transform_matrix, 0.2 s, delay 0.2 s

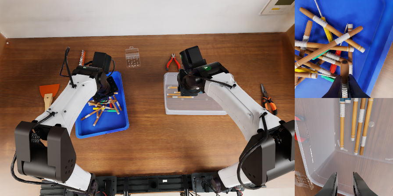R 380 -129 133, 32 9 -94, -95 -1 -32, 18. L 368 187 98, 19 1 -98, 43 -90 8, 7. Camera 67 30 794, 37 -2 -93, -3 -100 1
right matrix: 0.036 -0.947 0.319 0.380 -0.996 -0.009 0.087 -0.129 -0.080 -0.321 -0.944 0.133; gripper: 0.018
left matrix: 0.880 0.435 0.189 0.368 0.441 -0.897 0.009 0.187 0.174 0.076 -0.982 0.098; gripper: 0.007

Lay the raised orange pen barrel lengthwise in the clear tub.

right matrix: 0.241 -0.845 0.478 0.350 -0.970 -0.202 0.133 -0.092 -0.016 -0.495 -0.868 0.153; gripper: 0.027
left matrix: 0.984 0.052 0.169 0.359 0.080 -0.983 -0.165 0.141 0.158 0.176 -0.972 0.131; gripper: 0.000
